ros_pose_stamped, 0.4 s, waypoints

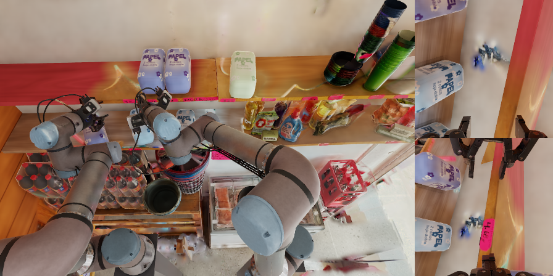R 495 265 399, 74 49 -46, 45 14 88, 0. L 509 435 364, 83 -19 -52, 55 17 82, 53. Camera -160 0 1096, 57 0 -82, -2 -100 -1
right_pose: {position: {x: 0.4948, y: 0.2649, z: 0.3986}, orientation: {x: 0.454, y: 0.722, z: 0.475, w: 0.215}}
right_gripper: {position: 0.0000}
left_pose: {position: {x: 0.5093, y: 0.4351, z: 0.3639}, orientation: {x: 0.598, y: 0.636, z: 0.245, w: 0.423}}
left_gripper: {position: 0.0526}

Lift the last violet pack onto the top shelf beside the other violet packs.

right_pose: {position: {x: 0.5232, y: 0.3442, z: 0.3076}, orientation: {x: 0.447, y: 0.725, z: 0.483, w: 0.205}}
left_pose: {position: {x: 0.5007, y: 0.5102, z: 0.2951}, orientation: {x: 0.588, y: 0.628, z: 0.285, w: 0.423}}
left_gripper: {position: 0.0455}
